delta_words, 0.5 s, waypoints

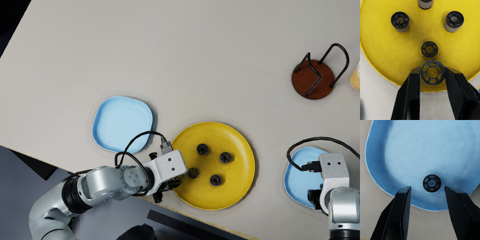R 301 970 128, -2 97 25, 100 1 5, 35. L -6 967 169, 61 77 21, 35 -2 -94, 25. Camera 1017, 0 96 29, 100 0 0

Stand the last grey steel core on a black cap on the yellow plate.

R right 10 up 1 near 2 cw 1 tipright 1 open 1 L right 5 down 1 away 1 tipaway 1 close 11
